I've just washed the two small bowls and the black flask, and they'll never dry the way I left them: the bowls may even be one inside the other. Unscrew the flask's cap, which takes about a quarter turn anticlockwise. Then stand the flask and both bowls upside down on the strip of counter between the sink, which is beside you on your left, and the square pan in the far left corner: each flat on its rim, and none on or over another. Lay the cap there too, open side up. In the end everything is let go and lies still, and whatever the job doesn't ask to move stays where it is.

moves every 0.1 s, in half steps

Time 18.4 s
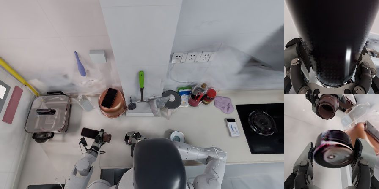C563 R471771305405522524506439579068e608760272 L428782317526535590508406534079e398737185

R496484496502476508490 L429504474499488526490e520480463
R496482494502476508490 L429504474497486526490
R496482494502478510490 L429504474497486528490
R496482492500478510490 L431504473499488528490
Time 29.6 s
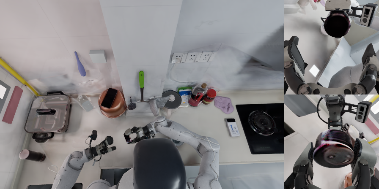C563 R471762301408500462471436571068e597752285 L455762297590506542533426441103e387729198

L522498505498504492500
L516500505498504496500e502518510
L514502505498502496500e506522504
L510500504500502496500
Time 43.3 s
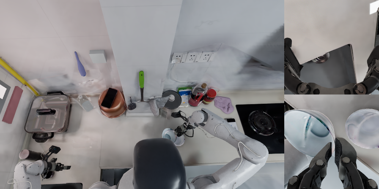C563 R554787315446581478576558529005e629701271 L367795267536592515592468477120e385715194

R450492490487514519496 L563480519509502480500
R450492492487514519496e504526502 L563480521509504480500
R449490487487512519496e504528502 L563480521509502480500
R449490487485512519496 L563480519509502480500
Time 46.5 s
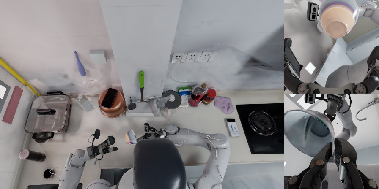C563 R487772300404485478501582443005e608738287 L459763297592506538528423442120e394744197

R484498497496500506496 L518492507504500494500
R488498497496500504496e494518496 L514494507
R490496498498502504496e496516496 L512494505502500496500e518526501
R492498500498502504496 L512494505e520528501
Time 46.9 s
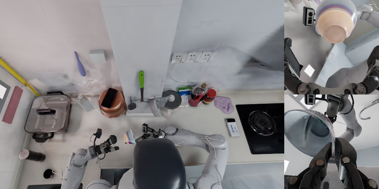C563 R485771300404482478498580441005e607741287 L462763298593503537527424441120e396747197

R492498500498500504496 L512494505502500496500
R490496498498500504496 L510496504502500496500
R490498500 L508498502
R494498500 L504498502
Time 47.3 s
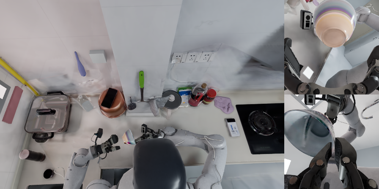C563 R484771299404480479497579439005e606742287 L464762299593501538525423441120e398750198

Le506510502
Le506510502
hold
hold
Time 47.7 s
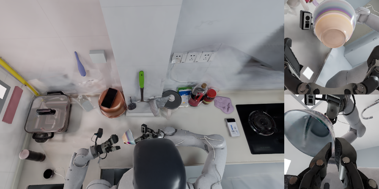C563 R483771299404480479497579439005e606742287 L464762299593500538525424440120e399751198

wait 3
L522500509502500498500
L541498518
L553494521502500494500
L553494521
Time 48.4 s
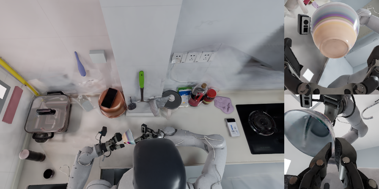C563 R483771299404480479497579439005e606742287 L471762302592499538524424440120e401756201

L549496518
L545494516
L537496514
L533496512
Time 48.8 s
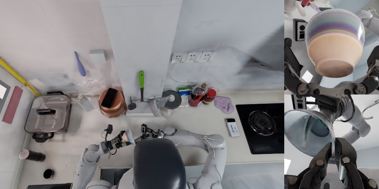C563 R483771299404480479497579439005e606742287 L480762306592499538524424440120e404760205

L518496507500500498460
L508496502500500498460
L500500500500500500460
L500500500500500500460
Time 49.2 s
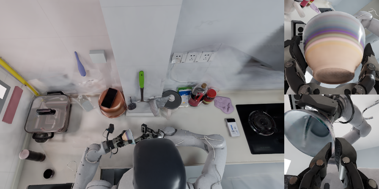C563 R483771300404480479496580439005e606742287 L481761306593498538523424439098e405761206

L500500500500500500460e508506498
L502500500500500500460e508506498
R500500500498500502532
R500500500498500502532
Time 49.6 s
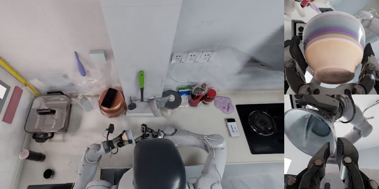C563 R483770300404479479496579439020e606742287 L481762306592498538524424439098e405761205

R520508503500500500524 L475500489
R540514508500500498507 L447500479
R549518512502500494500 L431512479496498508490
R549516512504500490500 L431518483491496512490
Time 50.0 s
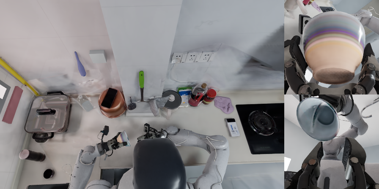C563 R490772301404481478498580440036e609740285 L471762303592501538525423441098e401756201

R549512514511500487500 L431522485489496517490
R549510512517500483500 L432526489487496521490
R549510514519500481500 L432526491485496523490
R549508514517500479500e539470478 L432526491485496523490
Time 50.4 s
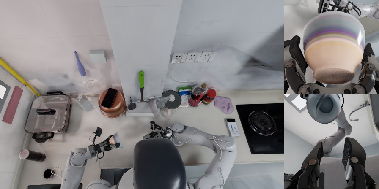C563 R499774303403495476508586450036e616734283 L458767300590517540538423449098e396747197

R549510514517498479500e537474476 L430526491485496523490
R549506516519500481500 L430526491485496523490
R549506516519500481500 L430524491487496523490
R549506512517498481500 L432524491487496523490
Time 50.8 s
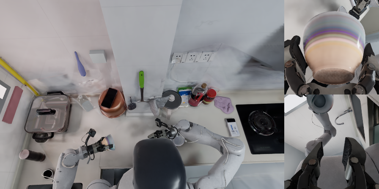C563 R508776305404512475522590462036e622728279 L445772298585536539551425458098e393741196

R549510512517498481500 L430524491485496523490
R549510512517496481500 L430524491485496523490
R549512512517496481500 L430524491485496523490
R549510512517496481500 L430524491485496523490
